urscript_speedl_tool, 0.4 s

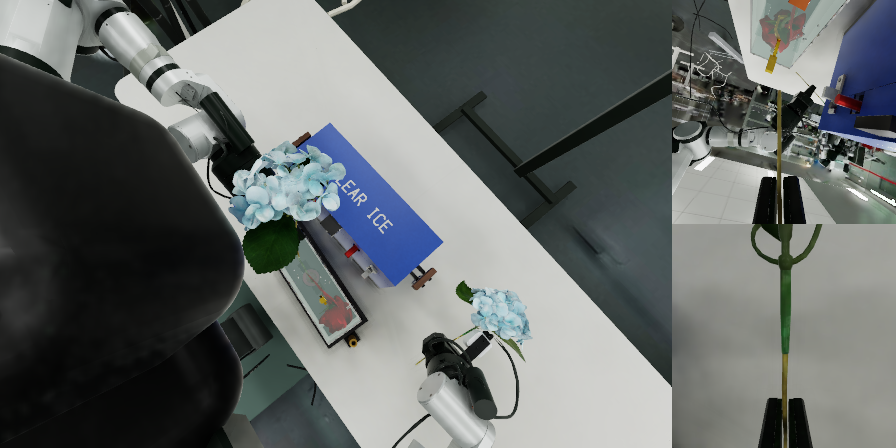R 259 805 -127, 24 92 31, 65 9 -76, 3. L -77 591 108, 57 43 -70, 64 30 71, 3. Camera 894, 0 98 22, 100 0 0

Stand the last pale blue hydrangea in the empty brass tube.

speedl(in_tool([-0.019, -0.026, -0.036, 0.07, 0.23, -0.01]), a=5) # right
rq_move(255) # right
speedl(in_tool([0.030, 0.011, -0.026, -0.19, 0.03, -0.03]), a=5) # left
rq_move(255) # left
